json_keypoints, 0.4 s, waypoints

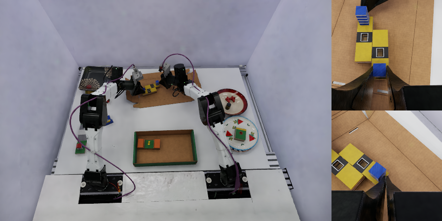R 597 13 47, 52 77 -37, 83 -55 2, 0. L 533 118 50, 28 -86 -43, -95 -31 1, 18. Camera -158 4 953, 51 -2 -86, -3 -100 1
{"right": {"points": [534.8, -80.0, 90.9, 588.8, 18.2, 46.6, 605.5, 7.1, 46.9]}, "left": {"points": [499.4, 220.5, 102.1, 515.0, 111.6, 50.6, 551.0, 123.4, 50.3]}}

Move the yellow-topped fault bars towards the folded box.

{"right": {"points": [526.0, -58.0, 93.6, 571.2, 45.9, 52.8, 588.7, 36.4, 52.8]}, "left": {"points": [502.1, 217.1, 96.4, 523.2, 108.7, 48.5, 542.4, 114.3, 48.4]}}
